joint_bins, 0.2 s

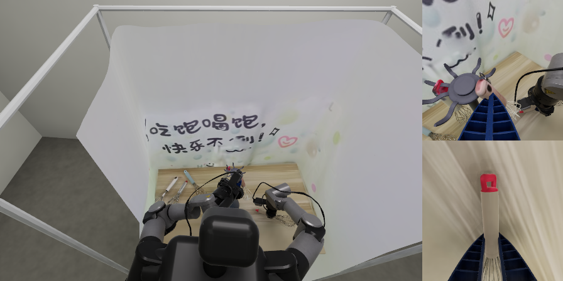R joints -50 -49 59 -63 114 -69 43, 397 -339 23, -2 -7 -100, 95 -31 0, 17. L joints -55 19 -45 -128 8 91 45, 418 -104 387, 75 -48 -45, -53 -85 0, 0. Camera -106 18 1350, 62 3 -78, 7 -100 2

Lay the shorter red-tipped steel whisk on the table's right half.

128 128 128 128 128 128 128 0 128 128 128 128 128 128 128 0
